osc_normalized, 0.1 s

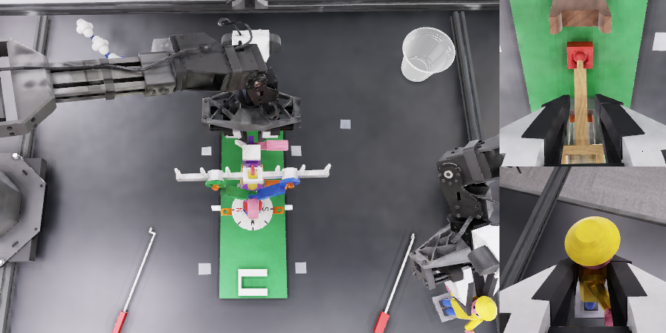R -162 -310 143, -83 -24 -50, -28 96 0, 18. L 104 -4 91, -11 -1 -99, -1 -100 1, 19. Camera -156 -7 800, 29 1 -96, -1 -100 -1

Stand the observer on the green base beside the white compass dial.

[0.000, -0.001, -0.002, 0.000, 0.000, 0.000, 1.00, 0.000, 0.000, 0.000, 0.000, 0.000, 0.000, 0.35]
